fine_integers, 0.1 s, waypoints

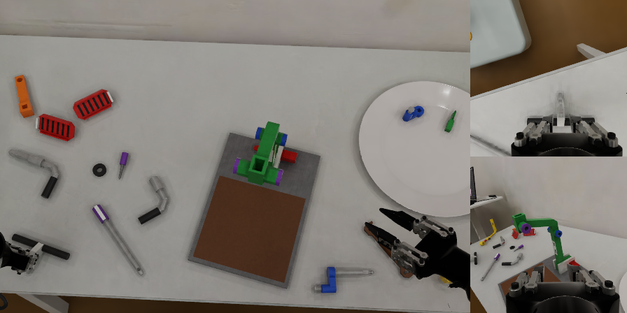R 419 -209 221, 58 73 -37, 73 -66 -16, 39. L 359 412 36, 25 -6 -97, 26 97 1, 28. Camera 113 -1 1092, 42 3 -91, 8 -100 0
41923,-20911,22122,-20677,-7783,-12883,3920,35878,41220,3597,3728,28596,-379,2824

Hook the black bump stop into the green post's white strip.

41970,-20896,22200,-20670,-7788,-12884,4046,36123,41123,2846,3718,28590,-423,2758
